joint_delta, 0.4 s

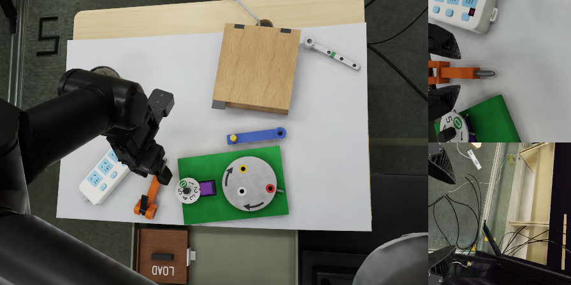R joints 8 -8 -19 -116 11 44 43, 486 -335 195, 79 22 -57, 27 -96 0, 92. L joints 106 110 54 -86 93 57 7, 141 506 40, -35 12 -93, -32 -95 0, 41. Camera 147 216 865, 10 17 -98, 3 -99 -17

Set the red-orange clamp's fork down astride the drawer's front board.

L524520495526496476487501
